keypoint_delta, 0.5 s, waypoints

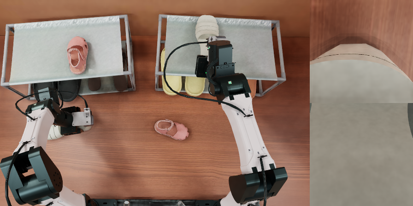R 189 724 365, 4 74 67, 100 0 -5, 57. L -310 931 180, 26 97 3, 11 0 -99, 59. Camera 969, 0 96 28, 100 0 0

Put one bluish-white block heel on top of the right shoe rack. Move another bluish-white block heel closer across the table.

R502517501515504494480504496 L500500500498499520502500481
